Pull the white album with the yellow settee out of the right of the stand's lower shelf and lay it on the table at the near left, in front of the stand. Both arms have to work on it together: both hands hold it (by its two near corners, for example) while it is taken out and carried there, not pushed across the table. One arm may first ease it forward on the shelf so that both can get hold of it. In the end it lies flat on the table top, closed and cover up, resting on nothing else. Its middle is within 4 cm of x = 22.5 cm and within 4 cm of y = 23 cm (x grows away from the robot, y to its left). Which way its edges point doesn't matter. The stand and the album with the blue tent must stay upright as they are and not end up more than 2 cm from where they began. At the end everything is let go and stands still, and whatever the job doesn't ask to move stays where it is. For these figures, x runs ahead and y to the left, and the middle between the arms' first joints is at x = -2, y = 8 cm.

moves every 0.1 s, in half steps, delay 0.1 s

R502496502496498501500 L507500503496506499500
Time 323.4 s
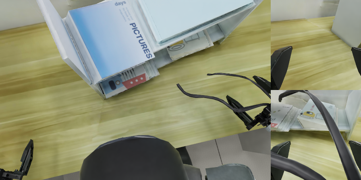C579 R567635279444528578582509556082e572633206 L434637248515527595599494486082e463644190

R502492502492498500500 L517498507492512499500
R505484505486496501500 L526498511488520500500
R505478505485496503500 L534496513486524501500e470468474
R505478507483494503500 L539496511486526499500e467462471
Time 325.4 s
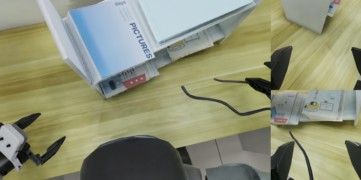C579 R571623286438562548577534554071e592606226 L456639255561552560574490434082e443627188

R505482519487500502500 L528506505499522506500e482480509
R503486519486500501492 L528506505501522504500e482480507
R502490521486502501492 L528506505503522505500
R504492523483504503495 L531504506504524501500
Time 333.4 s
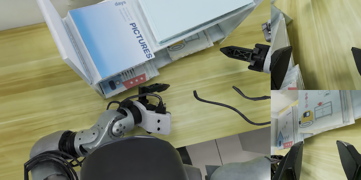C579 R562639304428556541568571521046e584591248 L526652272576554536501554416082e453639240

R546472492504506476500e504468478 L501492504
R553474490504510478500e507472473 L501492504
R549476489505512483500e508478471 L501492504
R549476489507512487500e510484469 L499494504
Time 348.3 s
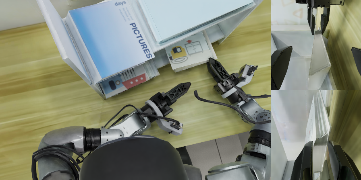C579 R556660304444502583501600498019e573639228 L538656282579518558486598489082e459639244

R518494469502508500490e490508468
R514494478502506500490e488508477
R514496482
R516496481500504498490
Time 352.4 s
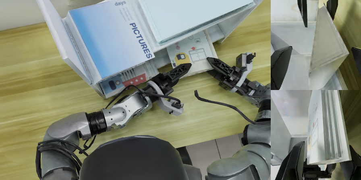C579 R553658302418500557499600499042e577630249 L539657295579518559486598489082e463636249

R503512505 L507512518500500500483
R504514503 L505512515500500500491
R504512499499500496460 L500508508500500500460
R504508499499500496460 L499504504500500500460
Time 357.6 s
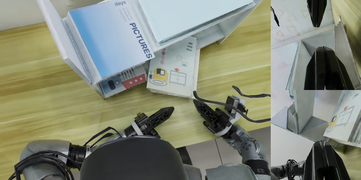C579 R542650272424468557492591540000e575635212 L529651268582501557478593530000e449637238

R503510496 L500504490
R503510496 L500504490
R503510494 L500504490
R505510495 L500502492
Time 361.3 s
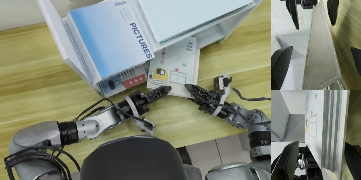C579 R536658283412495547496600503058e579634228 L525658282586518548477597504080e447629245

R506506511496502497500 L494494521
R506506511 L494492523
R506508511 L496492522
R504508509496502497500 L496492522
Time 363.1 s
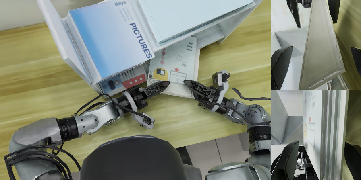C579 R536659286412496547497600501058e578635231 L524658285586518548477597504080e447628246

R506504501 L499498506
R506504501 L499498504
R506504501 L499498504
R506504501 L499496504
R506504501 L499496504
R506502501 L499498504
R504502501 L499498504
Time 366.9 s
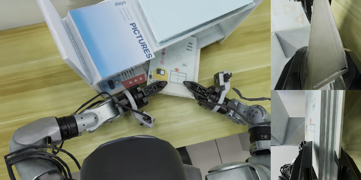C579 R537659286412496548496600501020e579634230 L524657286586517548479598503040e447628245

R506490479509502496490 L505490483511500498490
R509492473507502495490 L511490476511502498490
R512492470509502496490 L511490472511502498490
R511490476507502497490 L510490478511502498490
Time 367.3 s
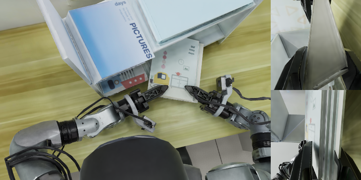C579 R538658282413497548499600505020e580633226 L525657282586514548481598506040e447630244

R513492474 L511492476509500498490
R513494472 L513492474508500500490
R516496468504500499490 L516494470508500500490
R516496470 L516492470508502500490
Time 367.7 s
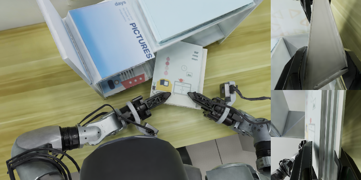C579 R540657277413497548501600507020e581631221 L527657277587512548482598508040e447632242

R513496472 L513494472506502499490
R513496472 L513494472506502499490
R516498470 L516494470
R516498470 L515494472
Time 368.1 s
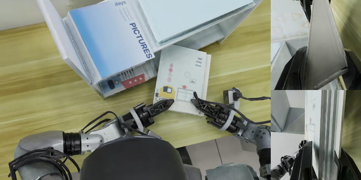C579 R542657272412497548501600508020e582630218 L529657272587511548482598509040e448634240

R513498474502502500490 L513494472
R513496476 L511494476
R512498478 L510494478
R510498481 L510494481
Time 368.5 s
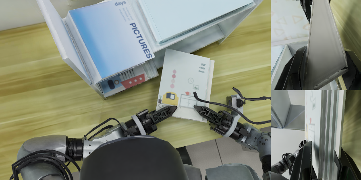C579 R544657268413497549502600509020e582628215 L531657269587511548482598510040e448636239

R509498483 L509496483
R509498483 L509496483
R509500483 L509496483
R509500483 L507494483
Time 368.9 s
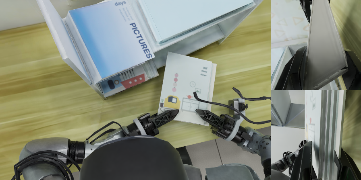C579 R545657266413497549502600509020e582627213 L532657266587511548482598510039e449637238

R509500485 L507494483
R509500485 L507496483
R509500485 L509496483
R509500485 L509496483
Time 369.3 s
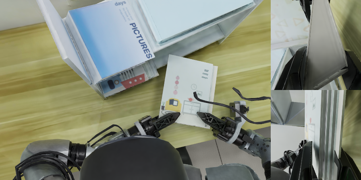C579 R545657264413497548502600509020e582626212 L532657265587511548482598511039e450638237

R509500485 L509496483502502498490
R509500485 L507494483
R509500485 L507494483
R509500483 L508494481
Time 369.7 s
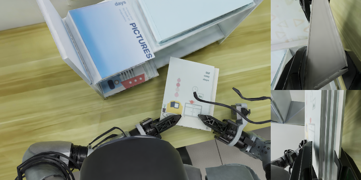C579 R546657263413497548502600509020e582626212 L533657263587511548482598511039e450639237

R509500483500502500490 L510496481
R509500483 L510496481
R508500489 L507494487
R505498493 L504494491
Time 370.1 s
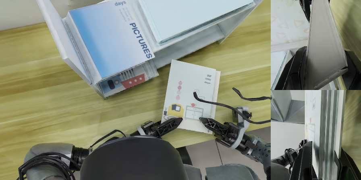C579 R547657261413497548502600509020e582625211 L534657262587510548482598511039e451640236

R505498495 L503494493
R505498495 L503494493
R505500495 L503494493
R505500495 L503496493
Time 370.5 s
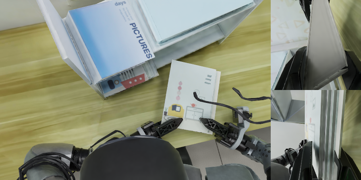C579 R547657261412497548502600510020e582625210 L534657261587510549482598511039e451640236

R505500495 L503496493
R505500495 L503496494
R505500497 L505496495
R505500497 L505496495
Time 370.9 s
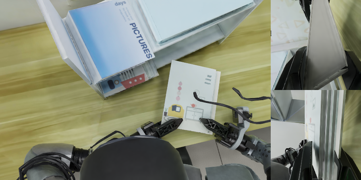C579 R547657261412497548502600510020e583624212 L534657261587510549482598511039e451640236

R505500495 L503496494
R505500495 L503496494
R505500497 L505496495
R505500497 L503496494
R505502497 L503496496
R505502497 L503496496
R505502497e517478509 L503496494
R505500497e532460526 L503496496
R503502494e537450542 L505496497
R503504494497508504490e532454549 L503498496
R503506494497508504490 L503498496
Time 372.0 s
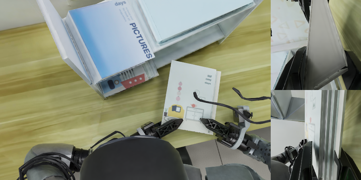C579 R547657261411498546503599510020e587618216 L534657261587510549482598512039e451640236

R505504497500508502490 L503498496
R505504497497506504490 L503498496
R504500499 L505494497
R504500499 L505494497
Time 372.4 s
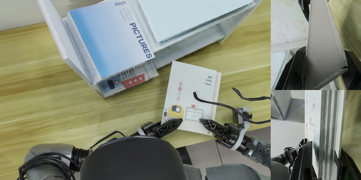C579 R547657260412498548503599510020e589616220 L534657261587511549481598511039e451640236

R504500499 L505494495
R504500499 L505494495
R504500499 L505494495
R504500499 L505494495
L505494495
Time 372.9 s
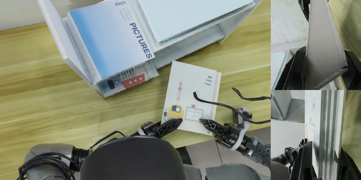C579 R547657260412497548502600509020e589616220 L534657261587511549481598511039e451640236

L505496497
L503496496
L502496498
L503496496
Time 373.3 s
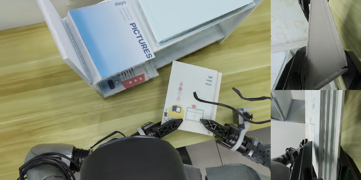C579 R547657260413497548501600509020e589616219 L534657261587511549481598511039e451640235

L502496498
L502496498
L502496498
L502496498
L502496498
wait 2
R496504491502504498490 L496502491502504498490
R491508482502508498490 L491506484502508498490
R484510479502512498490 L485506481503512496490
R478510478503512496490e483512452 L481506482502514498490
R476510477501514496490e479512449 L479508482500516498490
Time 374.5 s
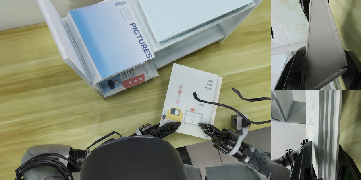C579 R545658257417495555500600510020e587617214 L532658258590509543483598514039e448638235

R476510477501512494490 L477508481500516498490
R477510481503508494490 L481506484500514498490
R475506483505506495490 L479502484502512498490
R472504485505504493490 L474500485504508499490
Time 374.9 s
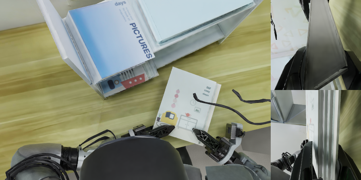C579 R541659254421494561501599511020e584619207 L528659256593508536485597517039e444635235

R468500484507504493490 L470496484504508499490
R466498484509504494490 L470494486507508497490
R466498484509504494490 L468494486507508497490
R466498484507504493490 L470494486507506497490
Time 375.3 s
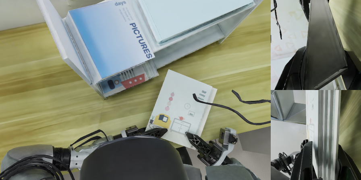C579 R537658252423492564503599515020e581619203 L524658255594506533486597521039e441632234

R470498486507504493490 L472494487506506499490
R470498488512500492490 L472494487511502498490
R468498488518498493490 L468492486517500497490
R466498487520496492490 L466492484519498495490
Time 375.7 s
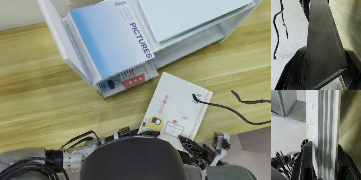C579 R531657249424489564504597522020e578621200 L518657253595502531488595528039e438629231

R465496489522496492490 L466492485521496496490
R477500492516496493490 L478494490515496497490
R477500494518494493490 L478496490517496497490
R473500493520492493490 L474496489519494497490
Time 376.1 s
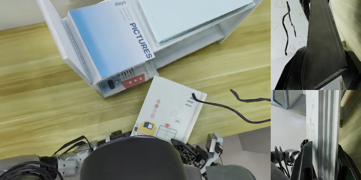C579 R527656248423484562506595532020e575623198 L514656251594498533489592537039e436628228

R467498494523492494490 L466494485523490496490
R473500493520492493490 L472494487519492497490
R472500495520490493490 L474494489519492497490
R470498496521490496490 L470494488518490499490
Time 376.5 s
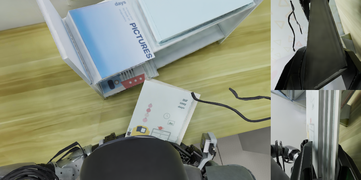C579 R522655247420477555505590544020e573627199 L510655249592492537489587548039e435627224

R464500495521488496490 L464494487520488500490
R468500496519490495490 L470494488518490499490
R471498494519486495490 L470494486519488497490
R469498494517484495490 L468494484517484497490
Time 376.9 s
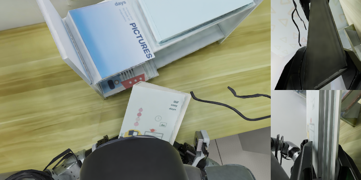C579 R518655246416472547502584554020e571630201 L505654248590487542485581556039e435628220

R467498494517482495490 L465494481519482497490
R467496494515484495490 L468492484516484499490
R467496494513482496490 L468492484514482499490
R467496494509480496490 L467494482510480500490
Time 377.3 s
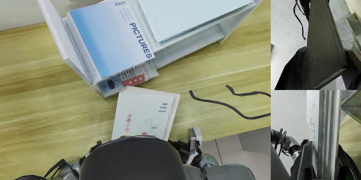C579 R513654245412469537498579561020e571632204 L500654246585483549481577561039e435628216

R465498493507478495490 L465494479508478500490
R465498491505478495490 L467494480508478500490
R463500491501478494490 L465496479502478498490
R463502491495478493490 L465500481494478497490
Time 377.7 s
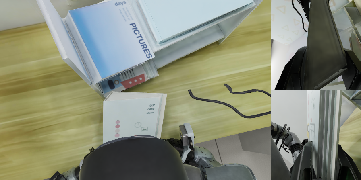C579 R507653244408469523490576564020e572635208 L494653243577479560473575561039e435629210

R461504491489478492490 L465500481491478496490
R467502492491480492490 L469500482493480497490
R465504489487480492490 L469502482489480496490
R465508489484478489490 L467504482483480495490
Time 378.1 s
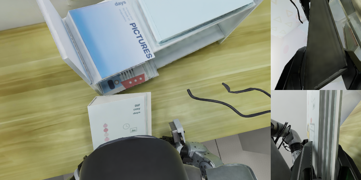C579 R502653243405472513485580558020e572636212 L489653240569481570468579553039e436628206

R464510487480478488490 L465506479479480494490
R465512483476478487490 L468506478477480494490
R467514480476478487490 L471508472477480492490
R470514478476480487490 L473508472477482494490
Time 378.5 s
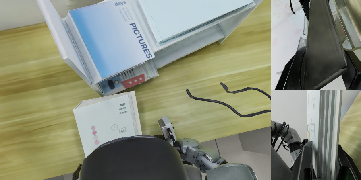C579 R497654242403478505483587545020e572638216 L484654237559487580467586539039e436626202

R474514475476482487490 L475508469475484493490
R475514473474482487490 L478508467473486493490
R477516469474482487490 L478510465473486493490
R477514469474482485490 L480510466473488491490
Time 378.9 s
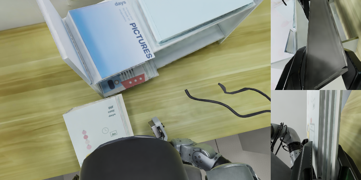C579 R493656239401484499484594530020e572639218 L481656233550496586469592522039e436624198

R478514467474482485490 L480508464471488491490
R478512467474482485490 L480506466473490491490e498470479
R475512473474486485490 L475506471472492489490e492462486
R470512478477488481490 L470506478474496487490
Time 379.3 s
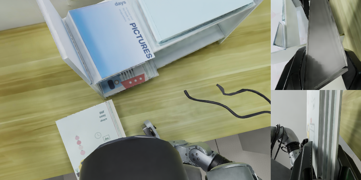C579 R489658235401490494489598514020e570640220 L477657228543507590474596506039e435620196

R466510484477490481490 L466506484474496485490
R478508486485490485490 L476504485481498490490
R483506493490494490490 L481504494485500491490
R481506503494496491490 L479502502487502493490
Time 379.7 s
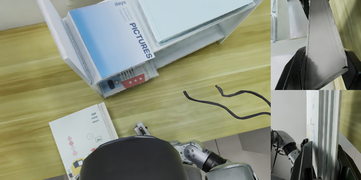C579 R484658235400496493496600503020e568642221 L473658228543512590480598496039e433615197

R476506508492498490490 L474502509487504493490
R476508508492498488490 L474504509485504493490
R478508508492498488490 L476506510487504492490
R478508508492496488490 L476506510487502492490
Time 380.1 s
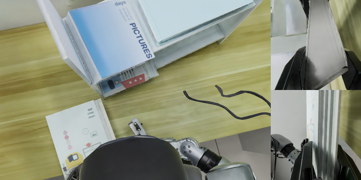C579 R481659238400498496499600499020e565644222 L469659232545515588483598492039e432611201

R478508508494496489490 L476506510487502492490
R478508510494498491490 L475506512487504493490
R480510510496500491490 L477506512489504494490
R480512510496500491490 L477508514489504494490
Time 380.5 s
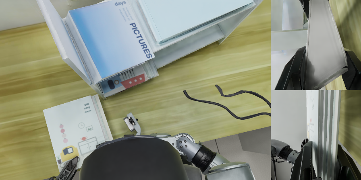C579 R477659242400502498503600493020e562645224 L465659236548518586487598487039e431608204

R479512512498500489490 L475508514491504494490
R479510514498500489490 L475508516491504494490
R479510512498498489490 L475508516491504494490
R479510512498498491490 L475506516491504494490
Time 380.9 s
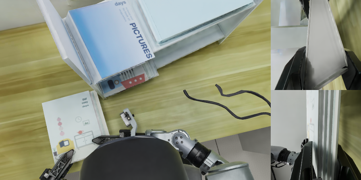C579 R474660246400506501505599490020e559646226 L462661240551518584489598485039e430606206

R484510507500498492490 L478506508493502497490
R487512506500498492490 L480506508493502497490
R486510508500498492490 L482506509493502497490
R484512509500498492490 L480506510493502497490
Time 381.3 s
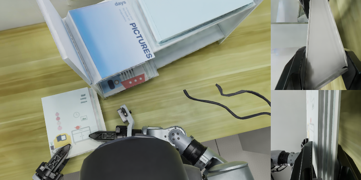C579 R472661248400507502507599487020e556647227 L460662243554519582491598483039e430606207

R486512508500498492490 L480506508493500497490
R487510506501498492490 L482506507494500497490e501500494
R489510504501498492490e482504499 L482506507494500497490e501502492
R489510504503498493490e482504499 L484504509
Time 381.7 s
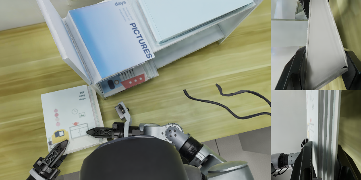C579 R470663250400509502509598484020e554648228 L458663245555521581493598480039e430606207

R490506508503500494490 L485500514498502498490
R491508504503498493490 L486502510
R491506504503498493490 L485502505
R491506502503498494490 L485502505496500497490
